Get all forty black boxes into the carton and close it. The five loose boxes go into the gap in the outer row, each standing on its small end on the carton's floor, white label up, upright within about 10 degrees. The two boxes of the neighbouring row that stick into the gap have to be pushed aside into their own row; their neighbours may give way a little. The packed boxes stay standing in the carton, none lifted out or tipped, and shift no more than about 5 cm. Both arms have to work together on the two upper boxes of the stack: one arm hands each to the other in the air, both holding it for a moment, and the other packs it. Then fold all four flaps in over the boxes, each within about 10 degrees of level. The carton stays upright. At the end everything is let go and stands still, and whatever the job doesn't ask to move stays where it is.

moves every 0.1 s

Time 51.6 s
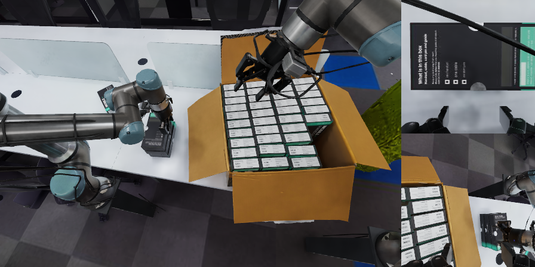C561 R522603338450586491413451508071 L448683361500600500506500600072

R440462487507470510500
R444465488506473510500
R459475491505480507500
R473484494503487504500
R484491496502493502500
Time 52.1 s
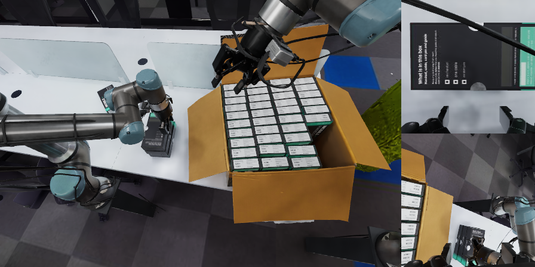C561 R507593335446582483419443484071 L448683361500600500506500600072

R492496498501496501500
R496499499
R498500499
hold
hold
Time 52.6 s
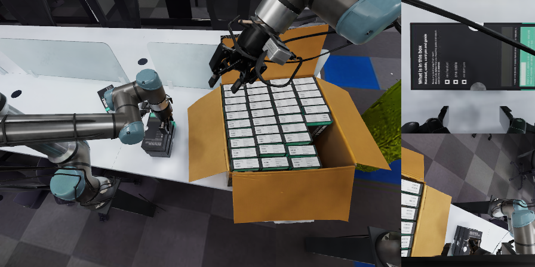C561 R506593335446582482420443482071 L448683361500600500506500600072

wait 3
L500505500
L500511500
L499517500
L499522500
L498522500
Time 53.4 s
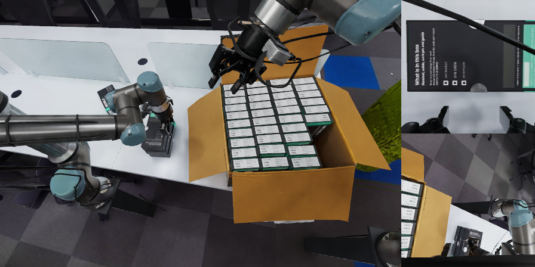C561 R506593334446582481420443482071 L448686361500600500506500600072

L498523500
L497524500
L497522500
L492519501
L487515501
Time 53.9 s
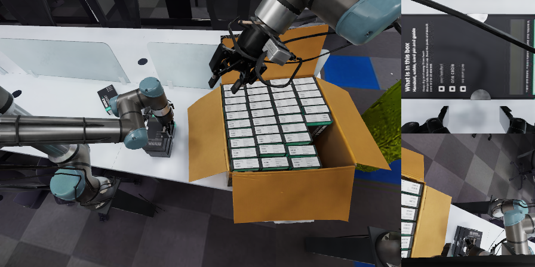C561 R506593334446582482420443482071 L447692361500600500506500600072

L485511501
L482507501
L480504502
L480502502
L478501502
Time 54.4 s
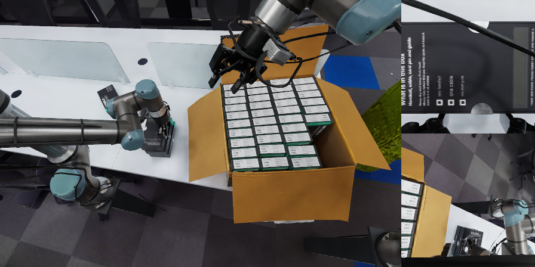C561 R506593334446582482420443482071 L441695362500600500506500600072

L477500502
L481500501
L484500501
L487500501
L490500501
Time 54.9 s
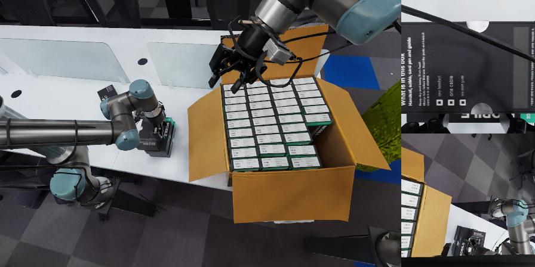C561 R506593334446582482420443482071 L436694362500600500506500600072

L493500500
L500491500
L505482499
L503461502497500500500
L499442505495499500500
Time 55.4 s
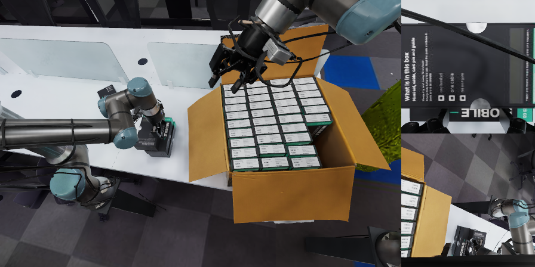C561 R506593334446582482420443482071 L436690362500600499506501600072

L483433512488497501500
L467430519482495502500
L454430525476494502500
L445431528473493503500
L456447522478494502500
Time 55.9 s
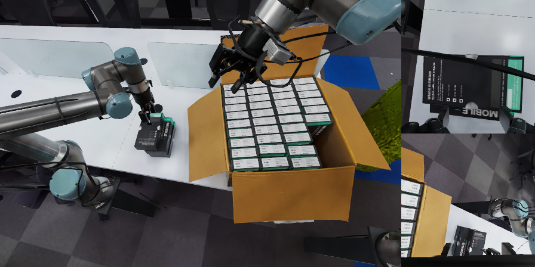C561 R506593334446582482420443482071 L426670368498598481501519598072

L454448523477494502500
L453448523476493502500
L448443526474493502500
L443438529472492502500
L445440528473492502500
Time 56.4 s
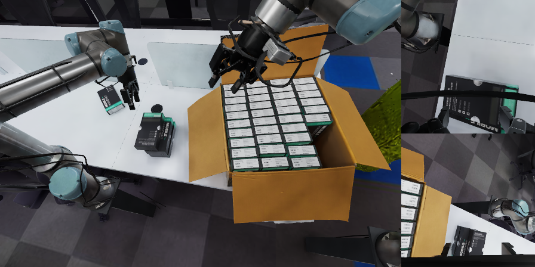C561 R506593334446582482420443482071 L411654375498590456494544590072

L447443527474492502500
L461458520481494501500
L474472513487496501500
L486484507493498500500
L493492503496499500500
